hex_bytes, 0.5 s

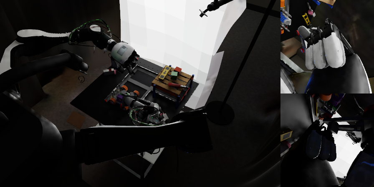R -32 774 604, -52 -24 82, -50 -70 -52, 73, tips 33 119 72, 36 21 79, 23 74 6, 39 72 -7, 54 70 -19. L -66 756 768, -5 89 -46, 81 -24 -54, 37, tips 35 -105 75, 36 -43 78, 19 -74 13, 34 -73 -1, 49 -73 -14. Camera 899, 0 77 64, 100 0 0

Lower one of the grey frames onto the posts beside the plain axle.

8B56FB6CAA676BF88DADC8008008008008008008008008008008008008008008006BDA699C176464686589E800800800800800800800800800800800800800800800
